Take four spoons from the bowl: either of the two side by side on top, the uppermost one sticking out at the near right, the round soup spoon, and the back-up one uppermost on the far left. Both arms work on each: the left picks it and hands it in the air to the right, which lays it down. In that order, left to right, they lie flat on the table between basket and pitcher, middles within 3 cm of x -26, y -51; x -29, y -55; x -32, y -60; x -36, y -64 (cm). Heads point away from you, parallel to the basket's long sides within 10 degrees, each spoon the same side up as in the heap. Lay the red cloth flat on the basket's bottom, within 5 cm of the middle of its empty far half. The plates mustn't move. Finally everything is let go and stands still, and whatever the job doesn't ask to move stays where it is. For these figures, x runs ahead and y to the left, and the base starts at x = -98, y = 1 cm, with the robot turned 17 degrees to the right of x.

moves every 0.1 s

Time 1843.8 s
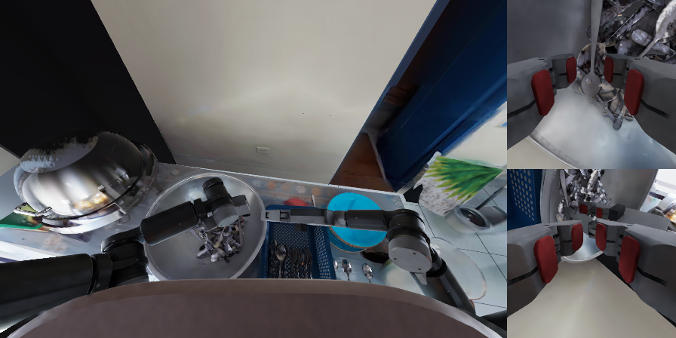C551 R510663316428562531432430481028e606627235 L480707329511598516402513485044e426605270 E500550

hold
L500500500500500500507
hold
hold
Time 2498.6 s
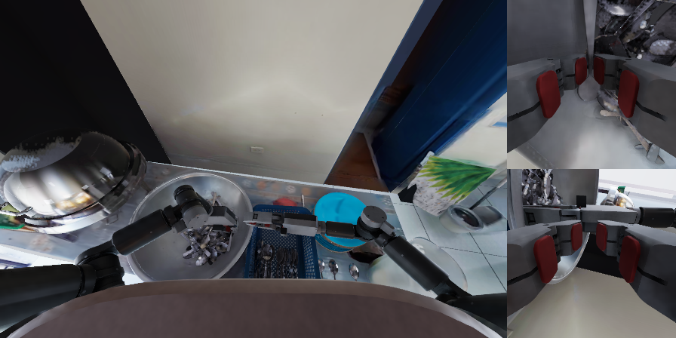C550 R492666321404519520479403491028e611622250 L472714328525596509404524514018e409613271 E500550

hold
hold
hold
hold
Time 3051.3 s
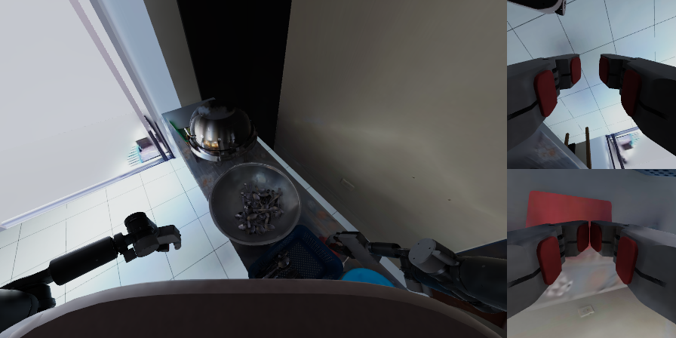C550 R607750327474591533438458566014e620607264 L397729316490599507403492479032e376611260 E500550

R508483499
R504489500
R501497500 L500504500500500500507
L499506500
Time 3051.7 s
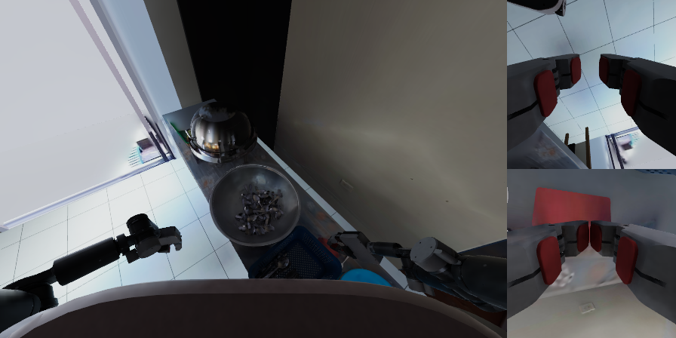C550 R607755325475591532438459567014e619611262 L395736314490599507403491479029e376615258 E500550

L500505500
L500503500500500500505
L500502500500500500506
hold
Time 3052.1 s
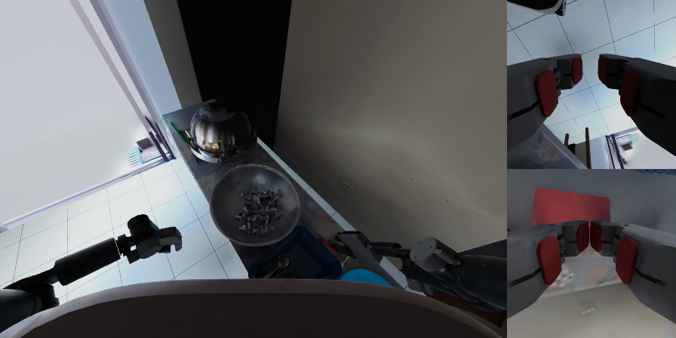C550 R607755325475591532438459567014e619611262 L395737314490599507403491479029e376615258 E500550

hold
L500500500500500500508
hold
hold
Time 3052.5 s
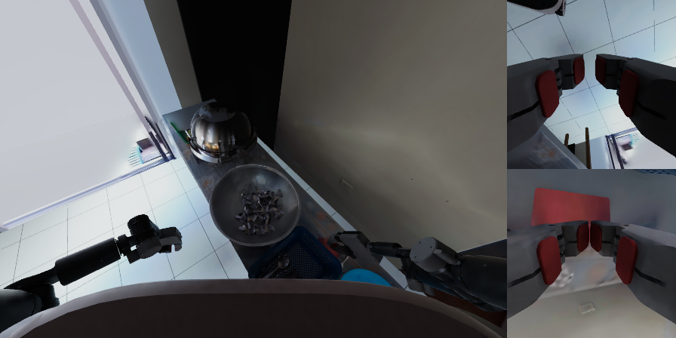C550 R607755325475591532438459567014e619611262 L395737314490599507403491479028e376615258 E500550

L500499500500500500507
hold
hold
L500499500500500500505
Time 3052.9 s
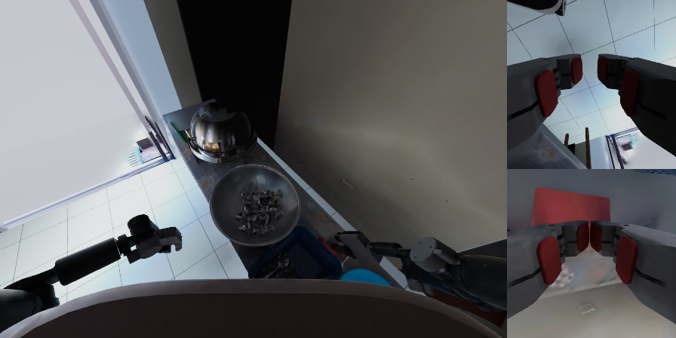C550 R607755325475591532438459567014e619611262 L395737314490599507403491479031e376615258 E500550

L500499500500500500506
hold
hold
L500500500500500500508
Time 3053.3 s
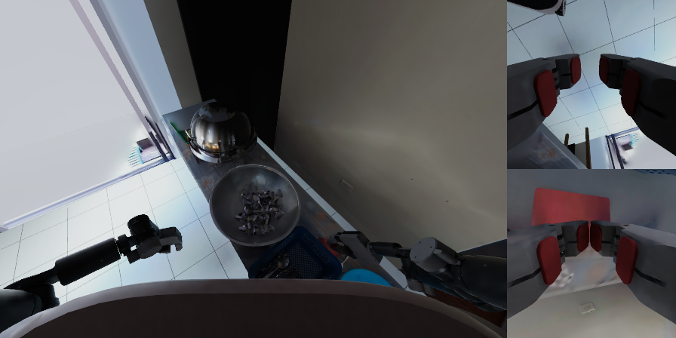C550 R607755325475591532438459567014e619611262 L395737314490599507403491479033e376615258 E500550

hold
hold
L500499500500500500507
hold
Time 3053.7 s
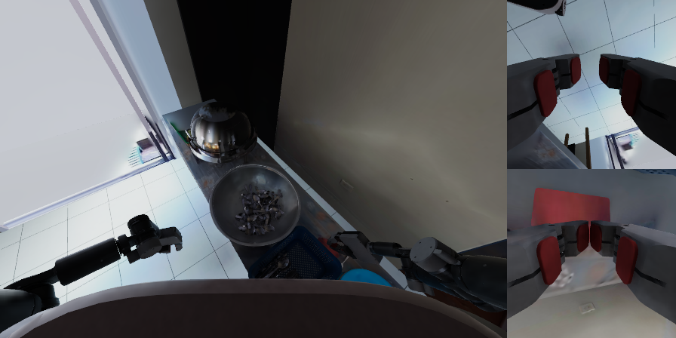C550 R607755325475591532438459567014e619611262 L395737314490599507403491479029e376615258 E500550

hold
L500499500500500500505
Re493507490 L500499500500500500506
Re494513479
